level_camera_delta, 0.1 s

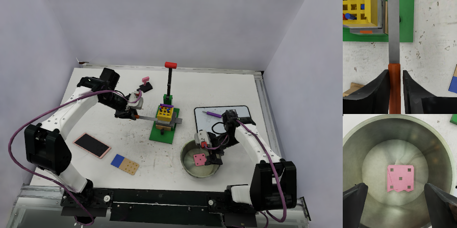R 148 837 329, -71 69 -11, -17 -2 98, 76. L -148 750 468, 72 70 -3, -17 13 -98, 16. Camera 935, 1 84 54, 100 -1 0

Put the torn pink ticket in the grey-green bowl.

R499500497498500500501 L543495497501495492484
